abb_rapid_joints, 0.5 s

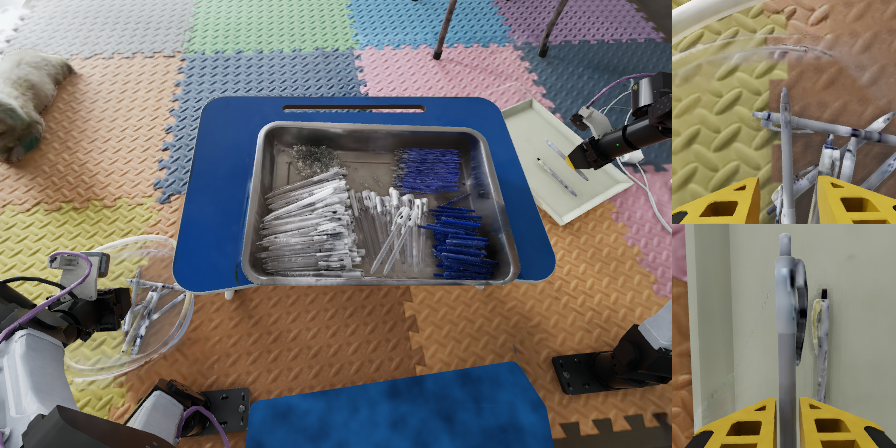R joints -14 120 99 -54 -14 -37, 458 -476 -133, 30 17 -94, 42 -91 -3, 7. L joints 51 66 35 -34 28 47, 213 543 -149, 59 -1 -81, -3 -100 -1, 24. Camera 20 170 474, 45 -8 -89, -9 -99 5
T_ROB_R: MoveAbsJ [-14.3,120.4,99.0,-53.9,-13.6,-37.0], vmax, fine, tool0;
T_ROB_R: g_MoveTo 6.7;
T_ROB_L: MoveAbsJ [51.2,66.5,34.9,-34.2,27.6,47.4], vmax, fine, tool0;
T_ROB_L: g_MoveTo 24.2;

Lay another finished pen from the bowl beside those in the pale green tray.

T_ROB_R: MoveAbsJ [-15.0,121.4,97.2,-52.7,-11.3,-37.0], vmax, fine, tool0;
T_ROB_R: g_MoveTo 0.0;
T_ROB_L: MoveAbsJ [50.4,68.2,33.8,-31.2,28.1,44.9], vmax, fine, tool0;
T_ROB_L: g_MoveTo 23.4;
